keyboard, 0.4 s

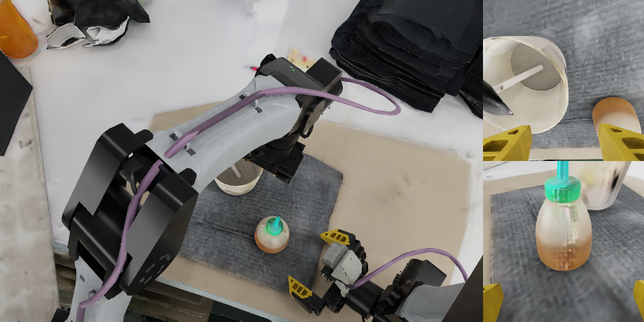R 127 716 112, -71 35 61, 64 -3 77, 94. L 40 630 267, -11 99 5, 88 12 -46, 48. Camera 777, 0 92 40, 100 0 0

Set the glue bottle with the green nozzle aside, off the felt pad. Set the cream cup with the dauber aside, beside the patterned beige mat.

L> d1 r1 s1 x1
